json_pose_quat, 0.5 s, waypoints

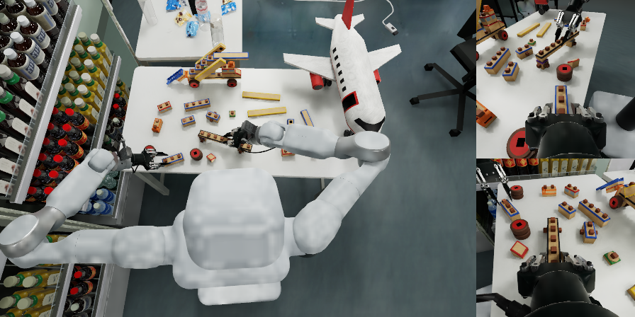R 464 21 54, 25 66 -71, 93 -36 0, 31. L 387 279 46, 20 -68 -71, -96 -27 -1, 41. Camera -27 -25 1216, 32 -1 -95, -6 -100 -1
{"right": {"position": [0.464, 0.021, 0.054], "rotation": [0.217, -0.763, -0.522, -0.314], "gripper": 0.031}, "left": {"position": [0.387, 0.279, 0.046], "rotation": [0.228, 0.736, -0.558, 0.306], "gripper": 0.041}}

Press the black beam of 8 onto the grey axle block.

{"right": {"position": [0.460, 0.016, 0.035], "rotation": [0.214, -0.769, -0.520, -0.303], "gripper": 0.000}, "left": {"position": [0.387, 0.280, 0.046]}}
